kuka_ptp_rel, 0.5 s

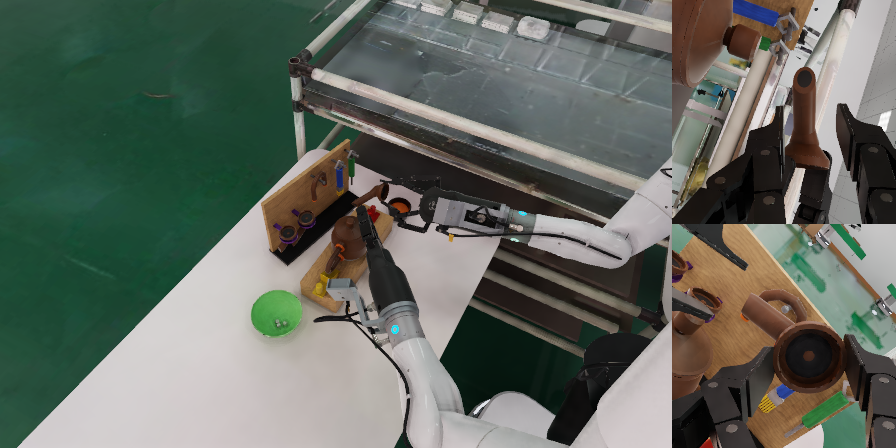R joints 27 -69 -75 68 -104 58 1, 469 -52 221, 95 31 -9, 28 -65 71, 40. L joints -21 75 16 -55 28 46 -55, 468 17 207, 80 -60 -9, 29 24 93, 29. Camera 135 486 928, 40 -46 -79, -75 -66 0

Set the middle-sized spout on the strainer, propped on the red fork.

R: GRIP(35.9)
L: PTP_REL {A1 -3.70, A2 1.07, A3 3.40, A4 2.98, A5 -2.79, A6 -1.58, A7 1.95}
L: GRIP(28.4)
